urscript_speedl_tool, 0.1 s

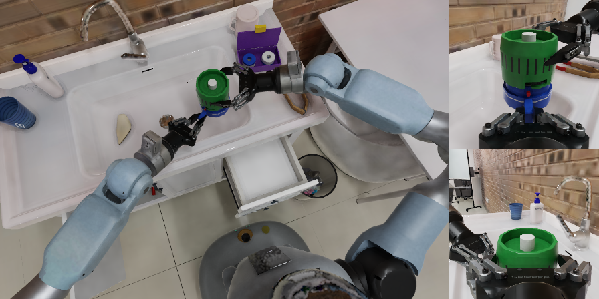R -35 626 376, -96 26 2, 2 0 100, 93. L -66 700 328, 52 43 74, 82 0 -57, 14. Camera 1339, 0 95 30, 100 0 0

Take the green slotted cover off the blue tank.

speedl(in_tool([0.002, -0.003, -0.002, 0.00, 0.00, 0.00]), a=5) # right
rq_move(83) # right
speedl(in_tool([0.000, 0.000, 0.000, 0.00, 0.00, 0.00]), a=5) # left
rq_move(255) # left
